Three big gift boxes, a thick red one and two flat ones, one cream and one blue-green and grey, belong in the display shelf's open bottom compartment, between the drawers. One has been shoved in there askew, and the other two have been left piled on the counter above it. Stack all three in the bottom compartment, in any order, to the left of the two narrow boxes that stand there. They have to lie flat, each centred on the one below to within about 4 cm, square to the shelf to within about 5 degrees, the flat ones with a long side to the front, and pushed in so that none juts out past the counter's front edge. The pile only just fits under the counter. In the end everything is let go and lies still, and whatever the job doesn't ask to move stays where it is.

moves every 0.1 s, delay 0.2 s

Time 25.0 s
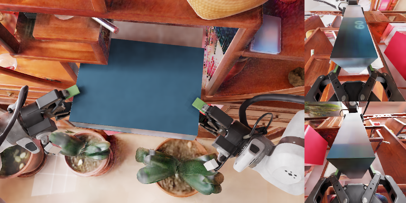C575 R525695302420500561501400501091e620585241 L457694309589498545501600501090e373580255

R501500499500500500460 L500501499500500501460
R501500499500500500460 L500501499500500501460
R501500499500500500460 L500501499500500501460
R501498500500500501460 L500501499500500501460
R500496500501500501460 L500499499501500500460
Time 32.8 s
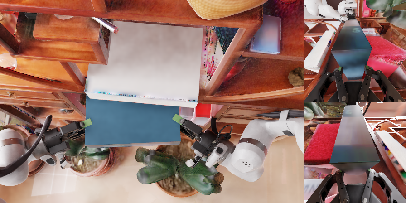C575 R518764307418498557501400498070e620655262 L449765302592500539499600502071e353650263

R499506487497499500490 L500501503499497498490
R499506489497499499490 L501501503499498498490
R500505491497500499490 L502501503
R501505493 L503501503
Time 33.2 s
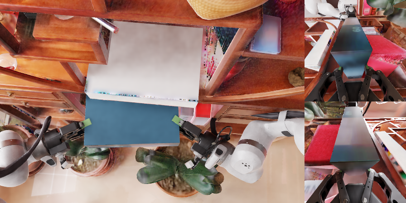C575 R517764305417498556501400498070e620655263 L449765303591499541500600502071e353651264

R502505495 L503501502
R502505496 L504501502
R502505498 L504501502
R502504500 L504501502
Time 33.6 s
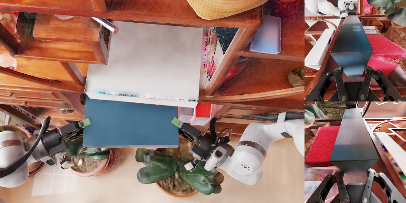C575 R517765304418498557501400499071e619655263 L448765303591499542500600502071e353651263

R502504501 L504501501
R502504501 L504501501
R502504501 L504501501
R502503501 L504501501
R502503501 L504501501
R502503502 L504501501
R502503502 L504501501
R502502502 L504501501
R502502502 L504501501
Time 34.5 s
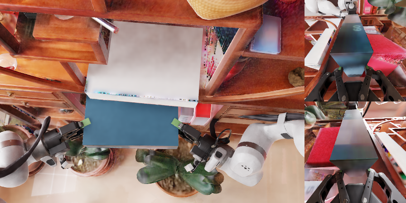C575 R517765303418499557501400501070e620655263 L448765303591499542500600502071e353651263

R502502502 L504501501
R502501502 L504501501
R502501502 L504501501
R502501502 L504501501
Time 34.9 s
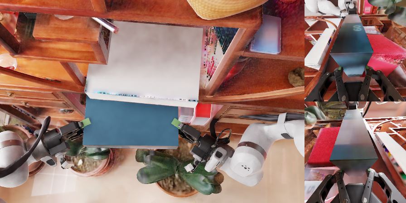C575 R517765303417500557501400501070e620655263 L448765303591499542500600502071e353651263

R502501502 L504501501
R501501502 L504501501
R501500502 L504501501
R501500502 L504501501
R501500502 L504501501
R501500502 L504501501
R501500502501500500521 L504501501499501500520
R501500502501500500521 L504501501499501500520
R501500502501500500521 L504501501499501500520
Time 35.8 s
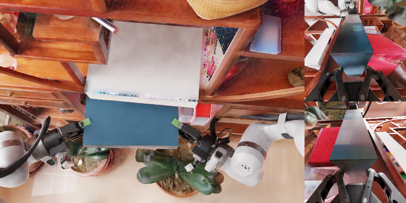C575 R517766303417500557501400502070e620655262 L448765303591498542501600502071e353651264

R499498501501500501513 L502502499499501500515
R495495499 L499503495500502501505
R490493497501499503500 L497502494
R489492497501499503500 L497501494
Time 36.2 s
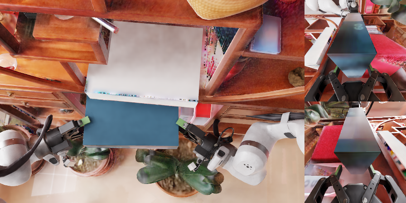C575 R520768304418503557498400502091e620655262 L450765305590497543502600501090e353652264

R489492497501499503500 L498501494
R491493498501500503500 L498500494
R495496499 L499499495
R498499500 L499498496
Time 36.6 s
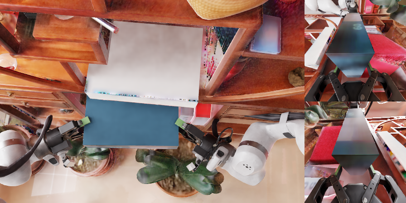C575 R518766303417501556500400501091e620655263 L450766304590498543502600501090e353652264

L499498498
R513501497 L488497497
R524501494501502500500 L476498495
R534502491501503500500 L467498493499501500500
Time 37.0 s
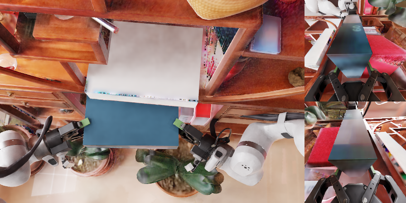C575 R517765303417500556501400501091e620655262 L449766303591498541501600502090e353652263

R541501490501503500500e512491493 L462497493e495489496
R535513489498503496483e506493497 L467511492498500502484
R526525489496502492483 L476525490497500506484
R515525492495501492487 L488525492497500505486
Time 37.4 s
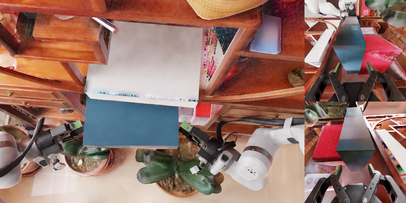C575 R526768300420500560501400502088e622655261 L439768301592502540498600500088e352649263

R509533494494501490479 L496533491496500507477
R505542494493501488482 L499541491495500509481
R504546493493501487482e480510512 L501545491495499510483e513518513
R503551492493501487472e477514513 L501550491495498511474e515521514
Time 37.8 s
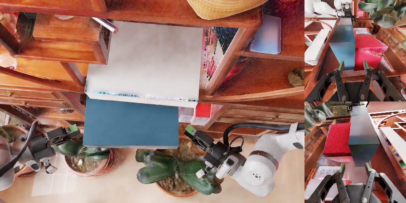C575 R531776298422511562494401509059e621656262 L434776297592512538488599496058e353650264

R502555491492501486481 L501553491495498512481
R502553492492501486482 L501551492496498512483
R495553496493502487470 L509551494496497511469
R490553499493502488477e471523509 L516551495496495511477
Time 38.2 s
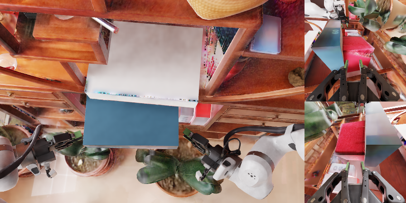C575 R532788296425523562484403517036e616659264 L433788294590524537478597491035e355653266

R488545500494502490481e470521510 L518544496497495509479
R477540502495501491478 L529539499498495507476e520530510
R469537504495501492487 L537535501498495506485e523530511
R475529504496500493488 L533528503499496505487
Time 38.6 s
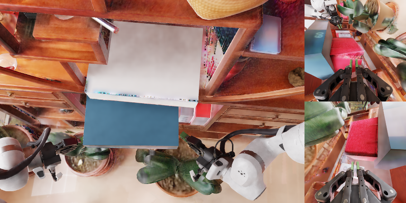C575 R529799296430533563477406524012e610664267 L436799291586534538469594486012e359659268

R472521505498500495500e468511510 L537521503499497504495
R473515504499501496500e467508511 L536515504500497503500
R472511504499500497500 L535511504500496502500e518515510
R478507503 L526509503500496501500e518511511
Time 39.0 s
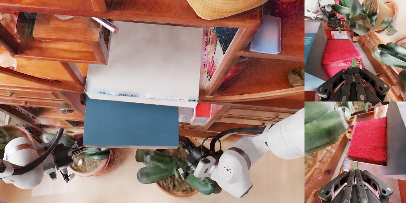C575 R519805298432538563474407527000e601667270 L447804292584537539466593485000e364664271

R481506503 L524509501500497501500
R487506504e475501507 L522507502
R488507503e474501507 L521505503501497501500
R488506502 L519505504501497500500e517508511
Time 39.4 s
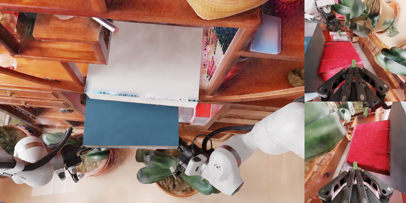C575 R514805299432538562474407527000e594667273 L452805291584538538465592484000e368665274

R488506500500500498500 L518505503501497500500e518507512
R492505501e475498506 L517505502501497500500
R494504502e475497506 L516506501
R493504501 L514506501501497501500
